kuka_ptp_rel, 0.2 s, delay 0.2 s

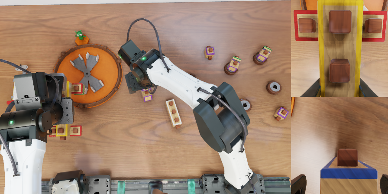R joints 42 125 97 -52 4 25, 355 38 64, 19 6 -98, 27 -96 0, 77. L joints 5 59 59 -65 3 6, 226 272 212, 42 1 -91, 0 -100 0, 31. Camera 23 33 887, 32 0 -95, -1 -100 0

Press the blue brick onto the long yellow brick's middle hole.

R: GRIP(0.0)
L: GRIP(0.0)
